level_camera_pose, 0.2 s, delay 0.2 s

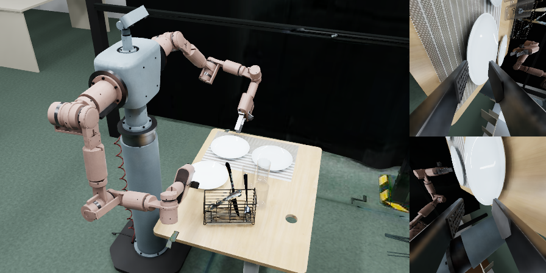R -63 1039 1208, 19 47 86, -30 86 -40, 44. L 178 1067 1629, -35 55 -76, -23 -84 -50, 30. Camera 1123, 0 56 83, 100 0 0
R484760552519547586470586460044 L544767657465555424477416450030

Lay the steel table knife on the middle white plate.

R484760552520547586470586460045 L550751669466555424477416450030
